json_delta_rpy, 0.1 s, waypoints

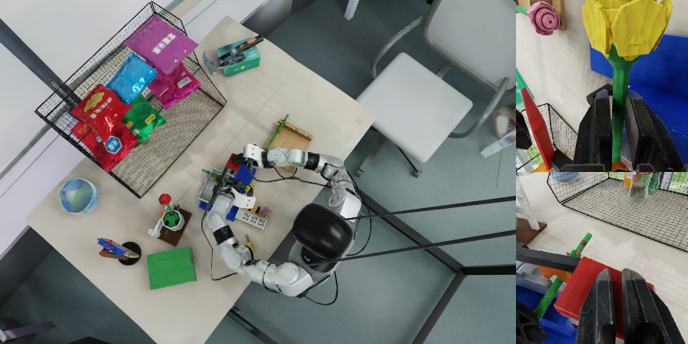R 400 -85 122, 79 53 -31, 55 -83 -1, 8. L 346 -31 70, 19 -65 -74, -18 71 -68, 9. Camera 93 189 1331, 17 -23 -96, -80 -60 0

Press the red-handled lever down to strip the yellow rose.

{"right": {"position": {"x": -2.6, "y": 1.8, "z": -23.5}, "rotation": {"roll": -0.1, "pitch": 0.6, "yaw": 1.2}}, "left": {"position": {"x": 0.0, "y": -0.1, "z": 0.0}, "rotation": {"roll": -0.7, "pitch": 0.0, "yaw": -0.2}, "grip": 0.00}}
